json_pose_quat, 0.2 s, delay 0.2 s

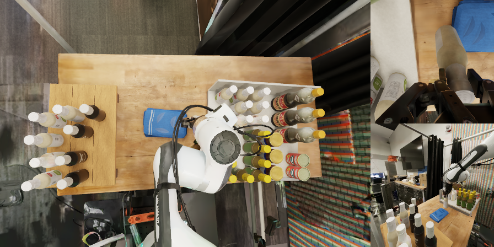R 528 -141 170, 26 -3 -97, 6 100 -1, 29. Camera 452 7 912, 8 -14 -99, -2 -99 14
{"arm": {"position": [0.528, -0.141, 0.170], "rotation": [0.130, 0.029, 0.991, -0.010], "gripper": 0.029}}

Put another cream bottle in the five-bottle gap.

{"arm": {"position": [0.512, -0.204, 0.215], "rotation": [0.132, 0.030, 0.991, -0.002], "gripper": 0.000}}
